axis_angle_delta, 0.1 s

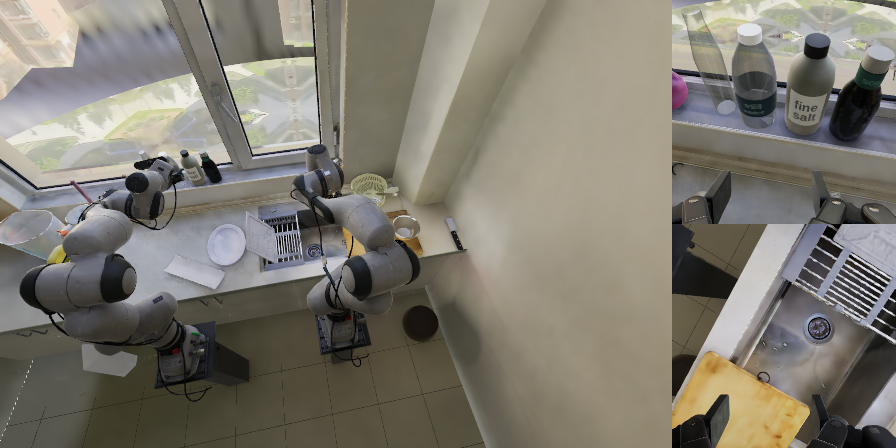R 374 -350 340, 0 -1 -100, 86 51 -1, 67. L 620 310 399, 71 12 -69, 17 -99 1, 66. Camera -376 -274 1322, 56 -10 -82, -18 -98 0

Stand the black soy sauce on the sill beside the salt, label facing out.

right position: 0.0 0.0 0.0; rotation: -0.85 0.51 0.12 0.1; gripper: 6.6
left position: -0.2 -0.2 0.1; rotation: 0.72 0.27 -0.64 0.3
